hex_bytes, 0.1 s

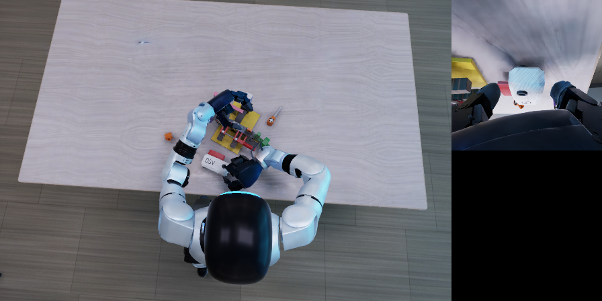R 13 953 150, -62 72 31, -42 3 -91, 59, tips -21 54 129, -21 124 127, -51 51 54. L 59 802 294, 78 44 -44, 50 0 87, 57, tips 7 48 128, 7 115 135, 43 43 56. Camera 996, 0 97 23, 100 0 0

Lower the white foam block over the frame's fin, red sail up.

7F180884480080080051A80080080080080080080080080080080080080080080054A800800800800800800800800800
